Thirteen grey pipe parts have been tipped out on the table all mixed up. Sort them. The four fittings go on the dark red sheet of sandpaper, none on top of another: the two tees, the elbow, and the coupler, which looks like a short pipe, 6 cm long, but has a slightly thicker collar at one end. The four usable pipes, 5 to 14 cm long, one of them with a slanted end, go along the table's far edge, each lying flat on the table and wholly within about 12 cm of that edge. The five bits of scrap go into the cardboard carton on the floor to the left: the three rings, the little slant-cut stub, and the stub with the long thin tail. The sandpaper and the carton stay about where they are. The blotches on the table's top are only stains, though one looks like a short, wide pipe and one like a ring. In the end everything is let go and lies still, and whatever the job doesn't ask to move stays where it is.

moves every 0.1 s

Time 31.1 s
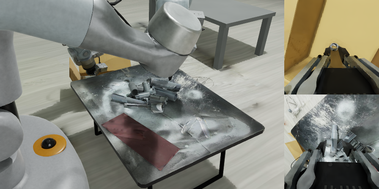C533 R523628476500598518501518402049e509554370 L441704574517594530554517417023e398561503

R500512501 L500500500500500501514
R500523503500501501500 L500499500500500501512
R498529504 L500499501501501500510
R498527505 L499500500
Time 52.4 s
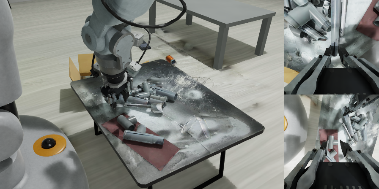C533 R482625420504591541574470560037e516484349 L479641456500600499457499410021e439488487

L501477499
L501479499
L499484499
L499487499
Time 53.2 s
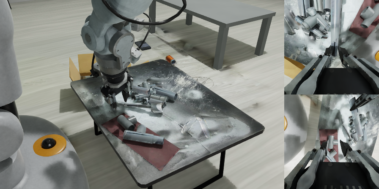C533 R482625420504591541574470560037e515482351 L479630455500600499457499410021e435479485

L499493500
L499493500
L499496501
hold
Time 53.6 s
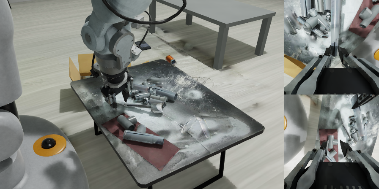C533 R482625420504591541574469560037e515482351 L479628456500600499457499410021e434477485

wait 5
L507499511501503500490
L515499522501505500490
L522499530501505499490
L523500532500506499490
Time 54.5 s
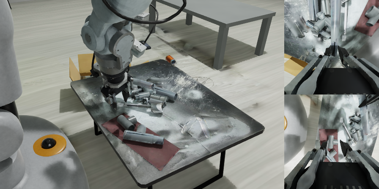C533 R482625420504591541574469560037e515482351 L484628463500600499449499414021e434478485

L522500532500506500490e506502496
L523500533501505500490e508502493
L525499533501506499490
L524499532501506499490
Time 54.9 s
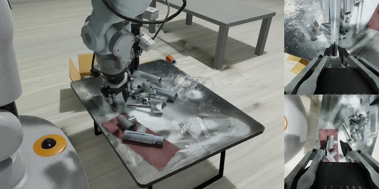C533 R482625420504591541574469560037e515481351 L492627476500600499442499419021e437480484

R505501506499499501507 L523500532501506499490
R510501512498498501507 L524500531500507499490
R517501517498498500505 L523499533500506499490
R520501523497496501500 L524499533501506499490
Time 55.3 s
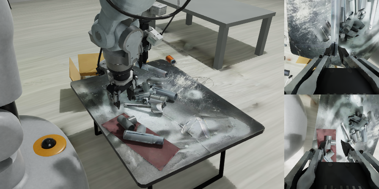C533 R485626423500593538573474564043e514481354 L500627488500600499434499425021e439484485

R524502527496495502500 L524499532501506500490
R528501531497496501500e502508509 L524499531501506500490e504522508
R528502531497496501500e504513507 L525499533501507499490e502525511
R526503530497496503500 L526500531500506498490
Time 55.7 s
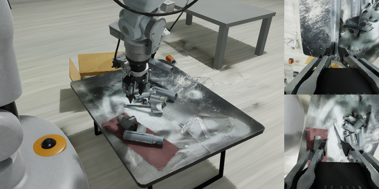C533 R494627434494595532568481570043e514483359 L508627500499600499426499432021e442493486

R527502530497496503500 L526500531500506498490
R528503530497496502500 L523507530501508499490
R528503530497495502500e505523513 L522514531501509499490e508542503
R527503529496496502500e507528510 L520516527501509500490e507547503
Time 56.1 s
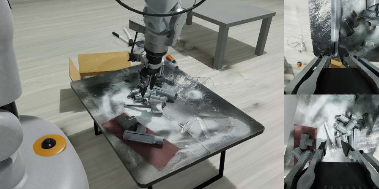C533 R503628444488596525563488577043e514489367 L515631512498600500418499443021e445505486

R527503530497497503500 L517520519500506499490
R526502529498496502500 L513521511500505498490
R524502525498497502500 L507521505500505499490
R518502519498498501500e504526506 L505515504500504499490
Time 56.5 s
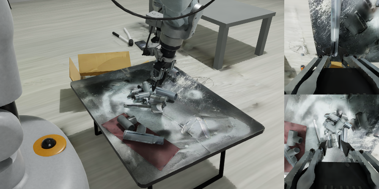C533 R512629454483597520558494581043e514497374 L518639516499600500414499449021e447519485

R515502515499499501500e506527501 L504510502
R509501514499500503500 L502506501
R511501511499499501500 L501505500
R509500510500499501500e501516503 L501505499e497509503
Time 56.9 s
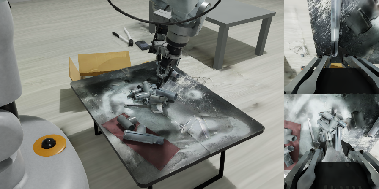C533 R516630458481597517556496582043e514504376 L519642517500600500413500450021e448522485

R507501507499499501500e503518499 L501504499e497509503
R506501507 L502504497
R506500507500500501500 L502503499
R505501506 L501504499
